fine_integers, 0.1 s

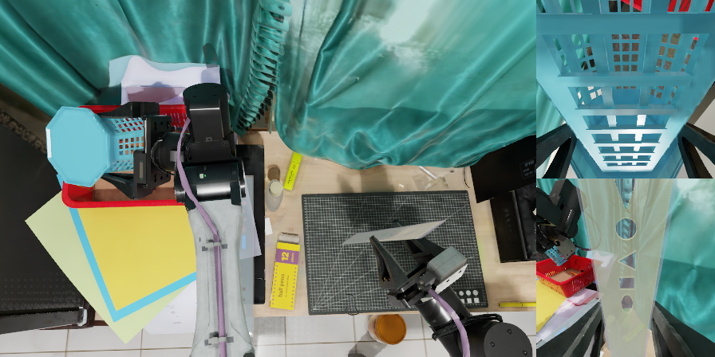R 379 8 213, 85 53 -2, 53 -85 1, 39. L 519 429 219, 15 97 -19, -89 5 -45, 86. Camera 318 216 768, 26 -5 -96, -2 -100 5
37925,837,21303,-19263,-5577,-18924,3878,51888,42860,21937,-14714,10639,6736,8619

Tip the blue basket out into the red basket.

37920,828,21302,-19256,-5552,-18924,2794,51454,42551,20053,-14322,11380,8128,7604
